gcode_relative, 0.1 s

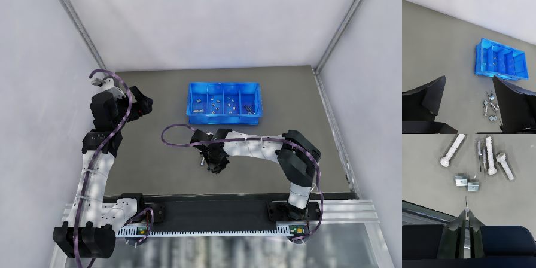R 161 -10 57, 11 8 -99, 45 -89 -2, 4. L 332 267 300, 92 -14 -37, 2 -92 39, 84. Camera -149 21 952, 47 3 -88, -1 -100 -4

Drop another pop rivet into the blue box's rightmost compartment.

T1 G91 G1 X-0.3 Y-0.4 Z0.3 A-0.2 B-0.1 C0.1 S0.0
T2 G91 G1 X0.0 Y0.0 Z0.0 A0.0 B0.0 C0.0 S84.4
